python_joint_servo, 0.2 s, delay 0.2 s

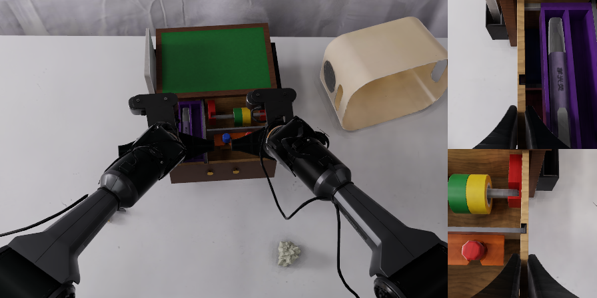R joints 25 111 -88 -16 47 37, 426 -76 146, 48 5 -87, 9 -100 -1, 6. L joints -34 105 -80 21 48 -48, 409 117 147, 48 5 -88, 9 -100 -1, 6. Camera -9 8 972, 45 1 -89, 2 -100 0
right.servo_j([0.442, 1.945, -1.533, -0.284, 0.824, 0.637])
right.gripper.move(0.006)
left.servo_j([-0.592, 1.826, -1.399, 0.375, 0.832, -0.845])
left.gripper.move(0.006)

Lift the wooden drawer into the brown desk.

right.servo_j([0.438, 1.963, -1.576, -0.288, 0.846, 0.624])
right.gripper.move(0.000)
left.servo_j([-0.582, 1.833, -1.416, 0.368, 0.822, -0.832])
left.gripper.move(0.000)
